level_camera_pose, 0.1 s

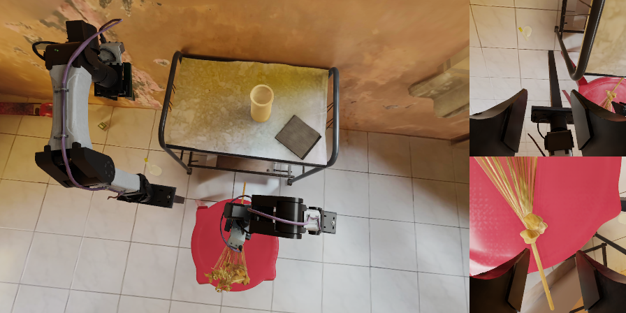R 27 1047 -48, -37 85 -39, -90 -22 38, 60. L -343 702 357, 5 96 28, 100 -3 -5, 55. Camera 1574, 2 97 22, 100 -2 0
R507762238463585461410478538060 L414675339505596528600497495055

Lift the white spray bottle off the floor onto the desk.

R502755243455581463414472543060 L412684341506597524600495497055
